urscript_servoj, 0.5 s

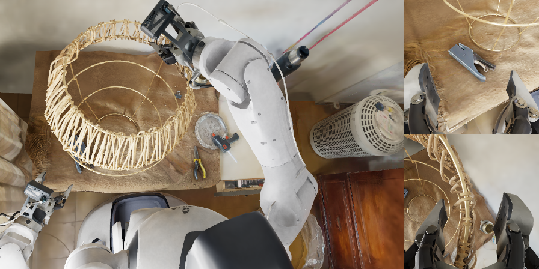R joints -122 102 130 -38 65 -21 63, 536 80 616, 61 45 -65, 75 -59 29, 60. L joints 158 -70 -131 -129 56 -45 0, 247 345 170, 82 -47 -33, -49 -87 0, 84. Camera 174 215 1265, 18 -31 -93, -7 -95 30
servoj([-2.1270, 1.7718, 2.2695, -0.6698, 1.1424, -0.3617, 1.0918]) # right
rq_move(134) # right
servoj([2.7514, -1.2163, -2.2873, -2.2481, 0.9719, -0.7865, -0.0049]) # left
rq_move(85) # left

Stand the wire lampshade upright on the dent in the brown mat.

servoj([-1.9896, 1.7254, 2.3129, -0.5831, 1.2027, -0.3042, 1.2493]) # right
rq_move(83) # left
